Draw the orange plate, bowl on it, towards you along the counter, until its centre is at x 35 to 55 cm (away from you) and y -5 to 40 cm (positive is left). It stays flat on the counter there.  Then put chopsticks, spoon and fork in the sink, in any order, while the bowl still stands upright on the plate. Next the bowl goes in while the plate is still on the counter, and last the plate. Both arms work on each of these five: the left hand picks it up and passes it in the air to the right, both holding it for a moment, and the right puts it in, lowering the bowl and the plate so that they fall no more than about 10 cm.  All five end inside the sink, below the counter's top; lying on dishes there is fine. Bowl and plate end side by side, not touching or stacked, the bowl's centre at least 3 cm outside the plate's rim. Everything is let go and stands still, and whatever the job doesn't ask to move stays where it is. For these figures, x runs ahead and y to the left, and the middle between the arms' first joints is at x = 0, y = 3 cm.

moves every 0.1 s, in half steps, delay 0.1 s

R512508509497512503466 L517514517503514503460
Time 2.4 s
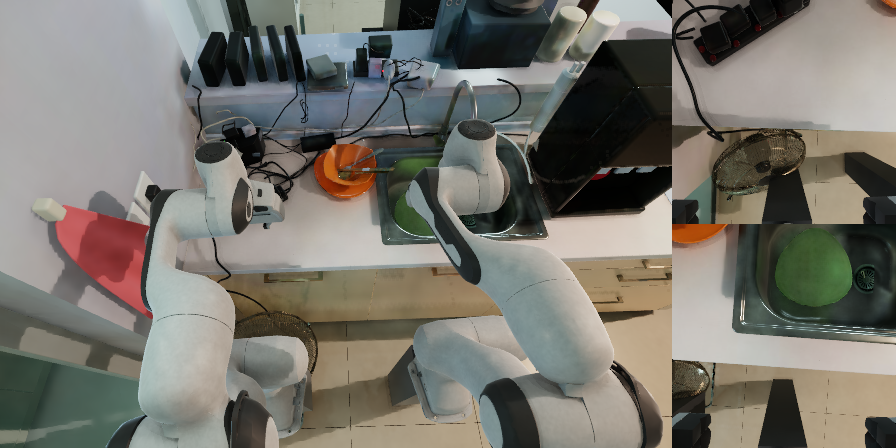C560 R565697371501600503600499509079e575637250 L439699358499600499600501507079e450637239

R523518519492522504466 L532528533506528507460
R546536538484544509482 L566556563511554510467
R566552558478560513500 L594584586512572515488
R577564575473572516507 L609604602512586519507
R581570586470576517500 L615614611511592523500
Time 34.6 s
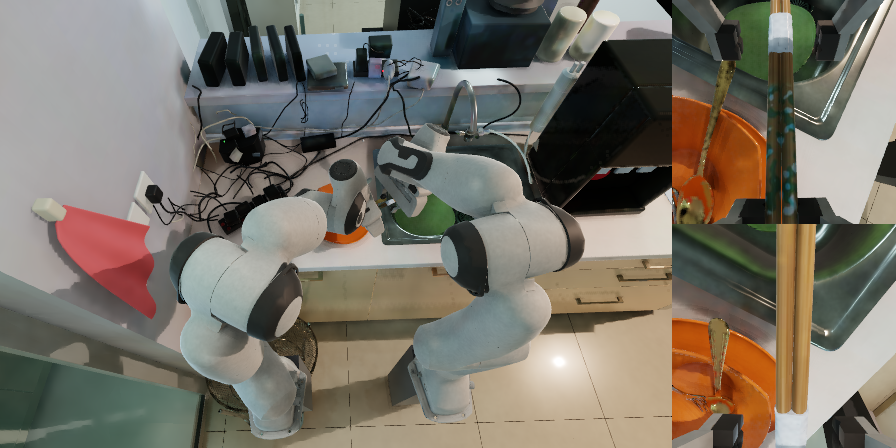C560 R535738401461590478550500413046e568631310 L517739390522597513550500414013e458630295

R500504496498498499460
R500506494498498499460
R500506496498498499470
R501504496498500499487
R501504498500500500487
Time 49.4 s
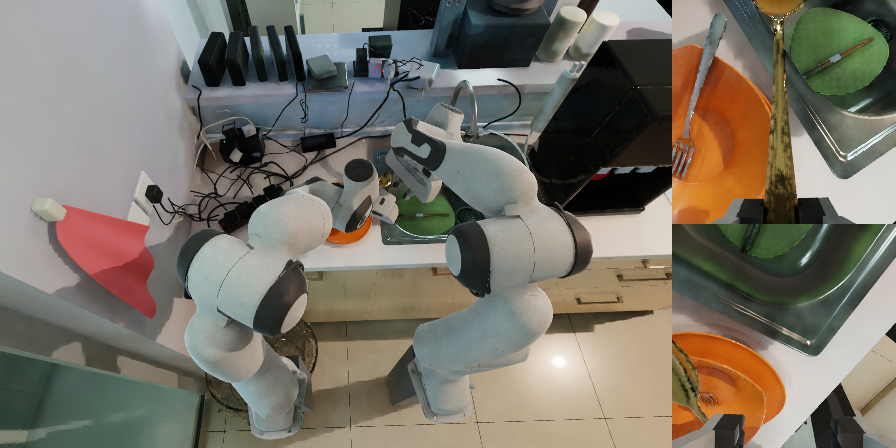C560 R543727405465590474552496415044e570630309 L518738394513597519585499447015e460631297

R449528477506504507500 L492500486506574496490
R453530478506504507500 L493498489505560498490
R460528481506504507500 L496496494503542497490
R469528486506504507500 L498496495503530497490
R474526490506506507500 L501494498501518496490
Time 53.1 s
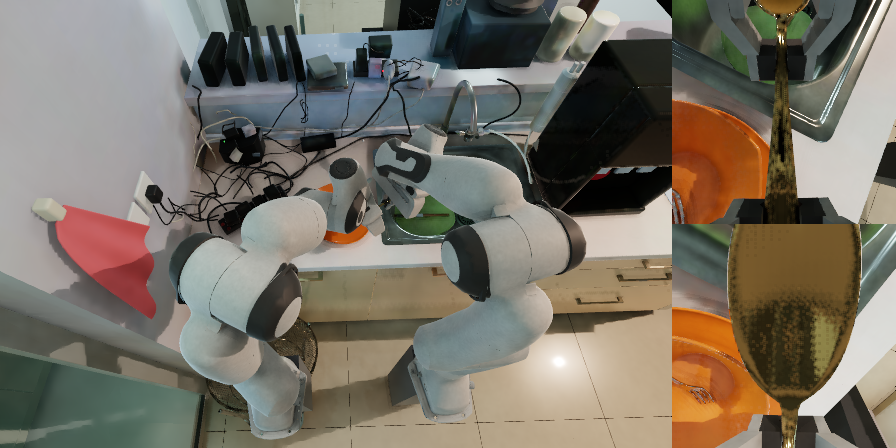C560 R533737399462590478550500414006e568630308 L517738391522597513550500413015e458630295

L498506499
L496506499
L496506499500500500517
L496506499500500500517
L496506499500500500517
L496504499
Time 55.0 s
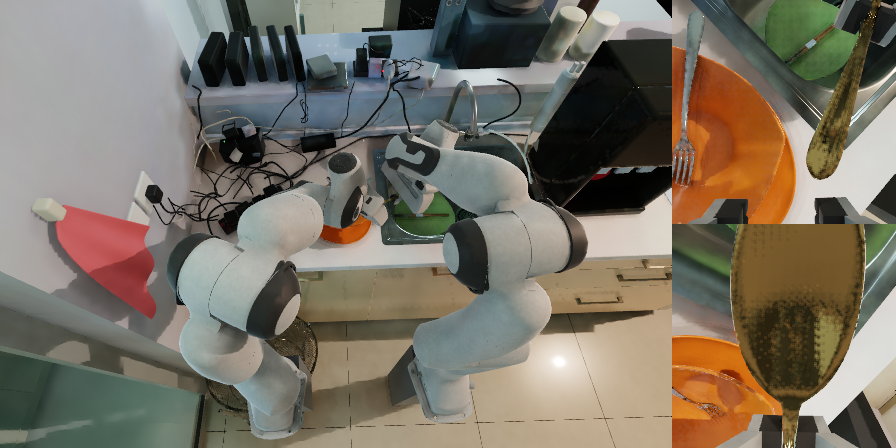C560 R542737405459589480545501411006e570631312 L513736394517598512580493441032e458630296

R649550553498544493494 L519498575480388514500
R643552553501548492494 L520506580479386516500
R629566556501548492494 L518510583482386515500
R615576558500550494494 L516508585482386515500
R584602556500540496494 L511508585486384514500
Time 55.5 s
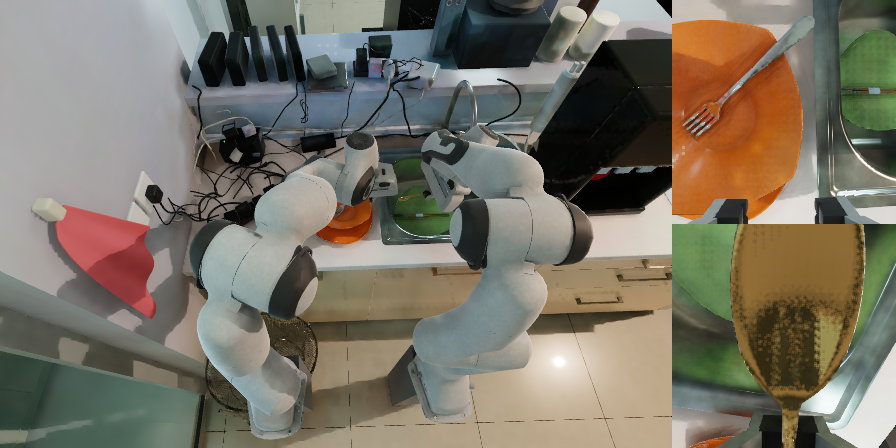C560 R570746414458590491520500402006e575634320 L517735403507600504599492510032e464634304

R556626555500530496494 L509506584489384513500
R528646551500518496494 L511508581494382511500
R510656548500508496494 L512508577497382508500
R501660539 L516510572498382506500
R498658535 L517510570499382504500
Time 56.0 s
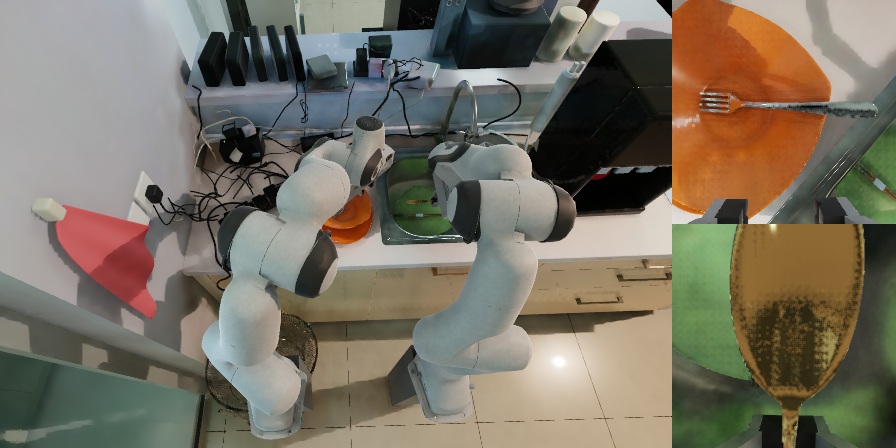C560 R579769421458590497505498400006e578644337 L518738416502600500567499574032e472641315

R498652527 L519510569499382504500
R502646522 L519510569500380504500
R506618519 L519510571500380504500
R507592515 L519510571500380506500
R509560516505502498494 L518506566500392506500
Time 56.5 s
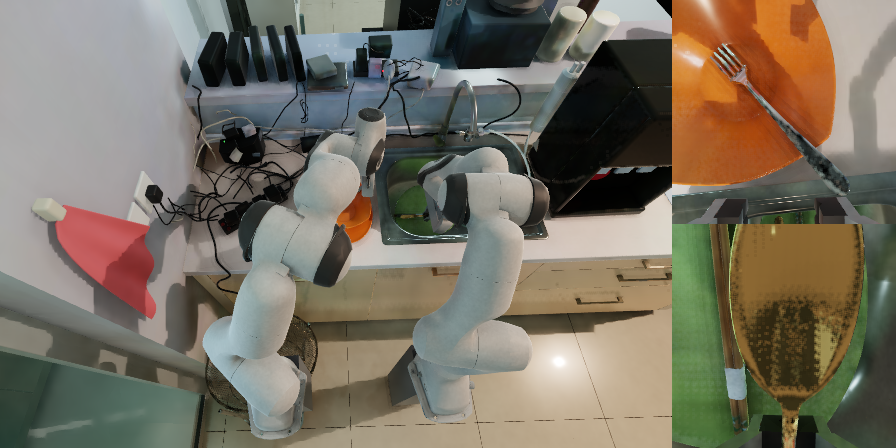C560 R578797423458591495505497400006e580659353 L521741427502600499499501600032e478648322

R507538515505502498494 L516504561500402506500
R507518515505502498494 L515502552502420505500
R506510513506502496494 L512498543502434505500
R506504513506502496494 L509494533502450505500
R505500510506500496494 L506490524502462505500
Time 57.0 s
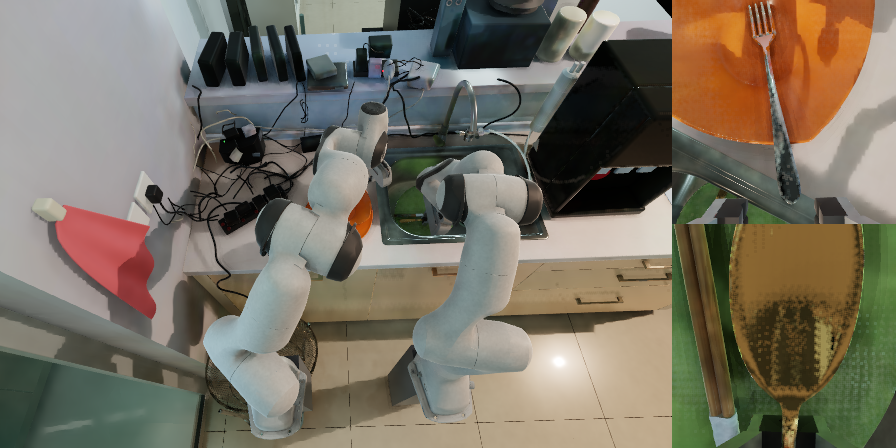C560 R578804423457590495504497400006e581666357 L523744435502600499448502586032e483656328

R505500508505500498494 L505488517502476505500
R506500507505500498494 L502486511502484505500
R506500507505500498494 L501486509500488504500
R506500507505502498494 L502486507500490504500
R506500507505502498494 L502488507502492505500
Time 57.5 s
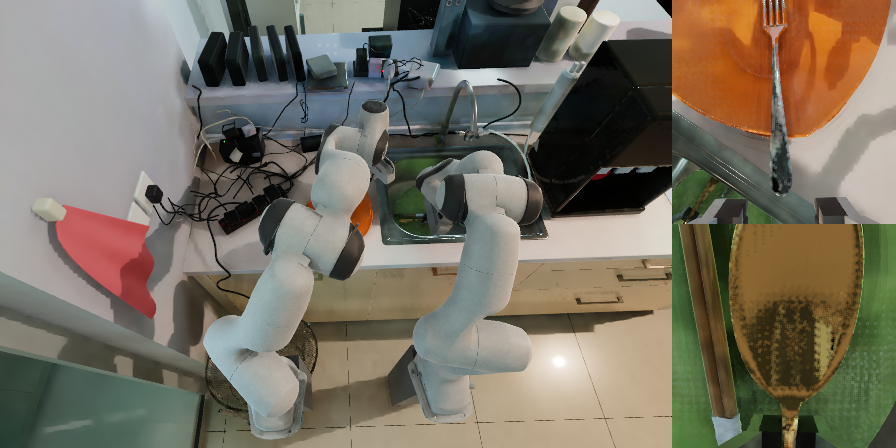C560 R578804424457590495505497400006e581666357 L524744437502600499440502580032e484658329

R506500507506502496494 L502488507502492505500
R506500507506500496494 L502488507502492505500
R506500507504500495494 L502488507502492505500
R504500506 L502488507502492505500
R507500505 L502488507502492505500
R507500505 L502488507502492505500
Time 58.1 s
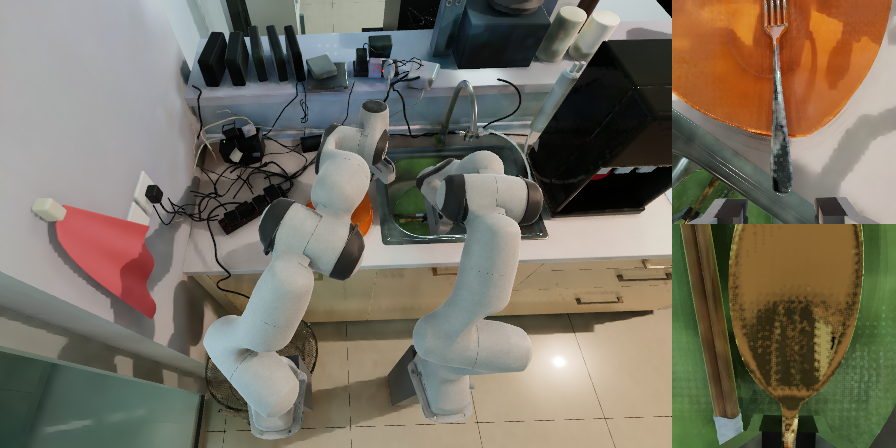C560 R578804424457590496504498400006e581666357 L524744437502600499440502580032e485658329

R506500507 L500490506502494505500
R507500505 L500494504
R506500507 L499498504
R507500505 L497500503
R507500505 L495500502
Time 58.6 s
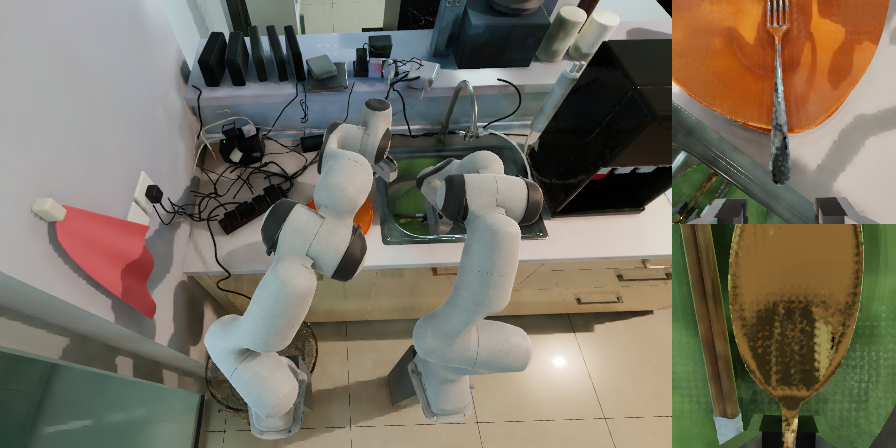C560 R578804424457590496504498400006e581666357 L524743437500600500437500578032e486658329

R507500505 L495500502
R507500505 L496500500
R507500505 L496500500
R505500504 L496500500
L496500500
L496500500
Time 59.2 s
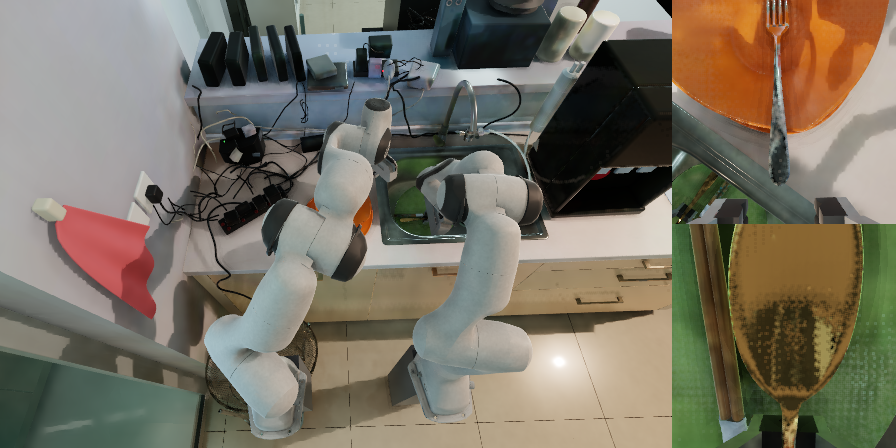C560 R579804425458591497504499400006e581666357 L524743438500600500437500578032e486658329

L496500500
hold
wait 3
R499498497500500500521 L496508499
R499498497500500500521 L497516497
R499498497500500500520 L496530494
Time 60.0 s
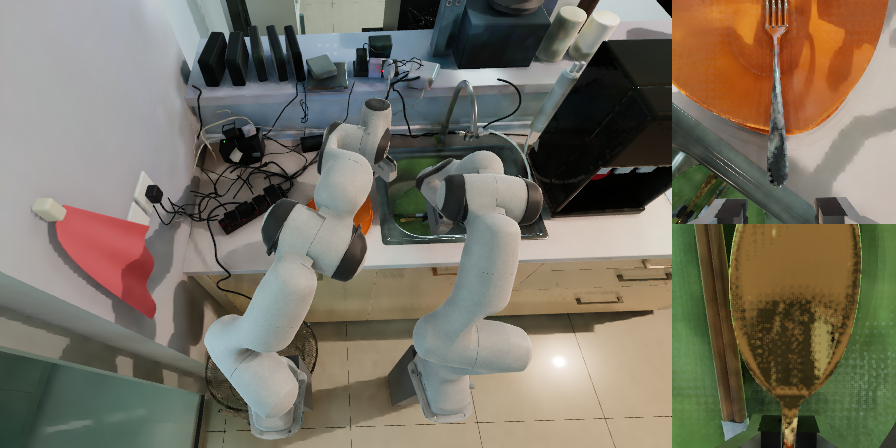C560 R579805425459591498504499400016e581666357 L524743438500600500437500578032e486659329

L494544493
R499480497 L493552491
R501460498 L493558489
R501430498 L496552488
R503402497 L499542487501500496500
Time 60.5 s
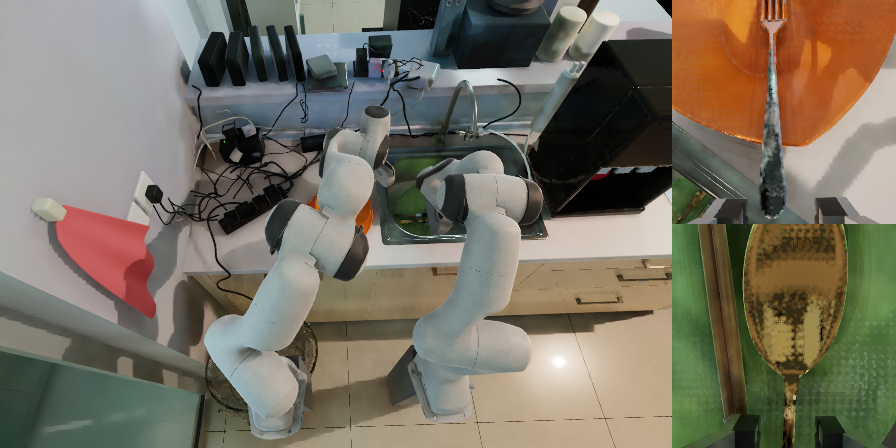C560 R579804425459591498504500400028e581665356 L522751437498600499437499577032e487661330

R503396491 L502530488
R507386481 L504522489502500494500
R513384475494500500500 L504518489503500492500
R514396473492500499500 L506516489503500492500
R515400471492502499500 L506514489503500492500
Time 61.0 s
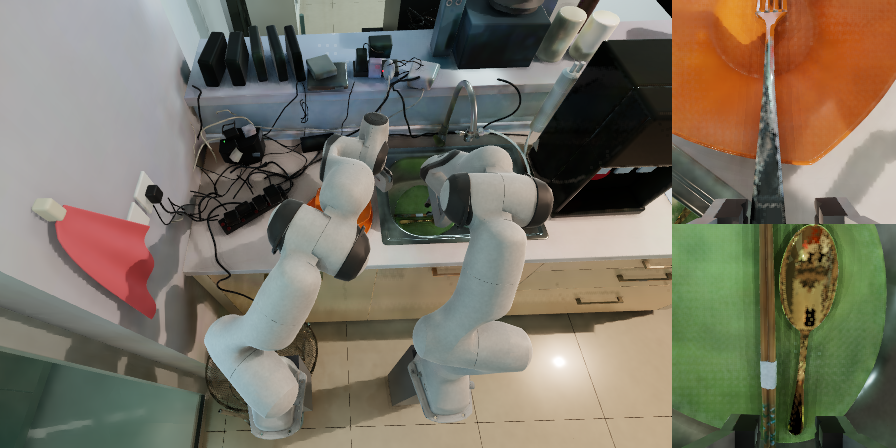C560 R580788427458591500505503400028e580656350 L521756437497600499437498577032e488662331

R514410473492502497500 L506512489500500494500
R512420473492502497500 L508510490500500494500
R510430474492500497500 L508508490500500494500
R507444475492500497500 L508508490501500492500
R505452476492502499500 L508508490501500492500
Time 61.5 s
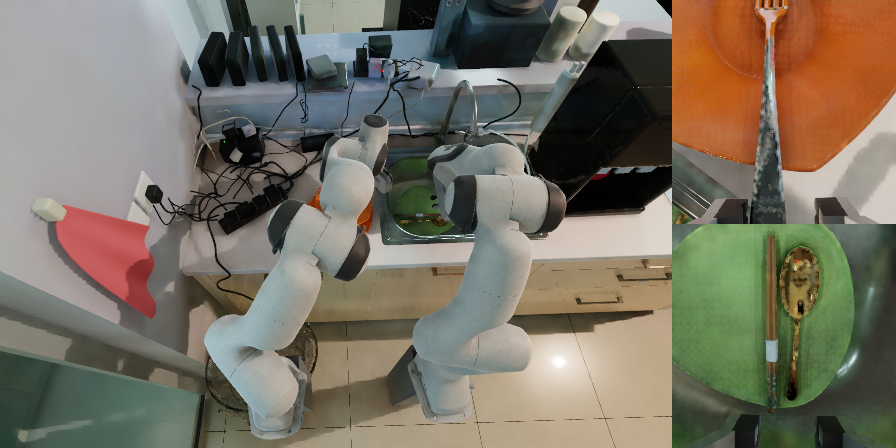C560 R582775427458591501505503400028e580649343 L521757436497600499437498577032e488662331

R505460476492502499500 L507506492501500492500
R506462477492502499500 L507506492501500492500
R506464479492502497500 L507506492501500492500
R506462479492502497500 L507506492501500492500
R506462479492500497500 L507506492501500492500
